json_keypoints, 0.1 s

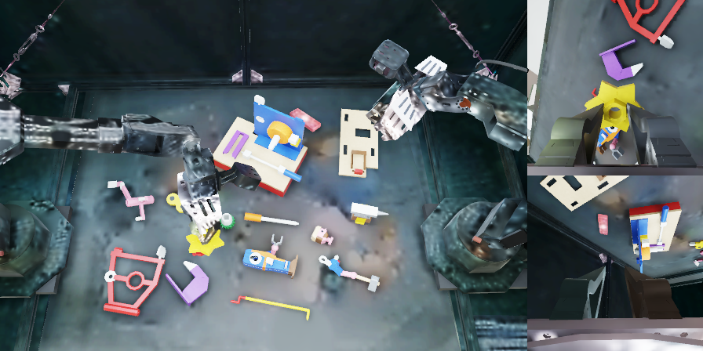R 190 -238 235, 40 48 -78, -78 63 -2, 23. L -10 82 122, -44 -7 -90, 83 36 -43, 26. Camera -313 -21 961, 45 -1 -89, -1 -100 1
{"right": {"points": [141.6, -295.7, 328.6, 206.3, -251.7, 235.2, 173.1, -224.9, 234.5]}, "left": {"points": [42.5, 90.0, 229.6, 8.9, 89.7, 112.2, -29.0, 73.3, 132.0]}}

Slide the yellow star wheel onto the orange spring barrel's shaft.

{"right": {"points": [121.0, -320.5, 348.7, 185.2, -276.1, 255.2, 152.8, -250.0, 254.6]}, "left": {"points": [37.9, 72.2, 249.9, -13.6, 63.1, 141.4, -30.0, 57.8, 151.5]}}
